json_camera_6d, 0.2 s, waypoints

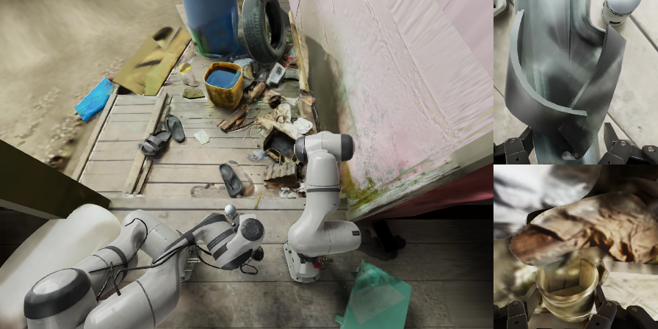R 487 92 1439, 24 25 94, -25 -92 31, 68. L 5 356 944, -3 46 89, 66 -66 36, 78. Camera 1167, 0 -45 -89
{"right": {"position": [0.487, 0.092, 1.439], "rotation": [-0.938, 0.306, 0.161, -0.246, -0.919, 0.308], "gripper": 0.068}, "left": {"position": [0.005, 0.356, 0.944], "rotation": [-0.749, -0.599, 0.284, 0.662, -0.656, 0.363], "gripper": 0.078}}

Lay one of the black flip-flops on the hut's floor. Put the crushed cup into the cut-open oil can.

{"right": {"position": [0.487, 0.091, 1.437], "rotation": [-0.937, 0.308, 0.167, -0.248, -0.920, 0.305], "gripper": 0.046}, "left": {"position": [-0.005, 0.472, 0.907], "rotation": [-0.587, -0.728, 0.353, 0.809, -0.519, 0.275], "gripper": 0.057}}
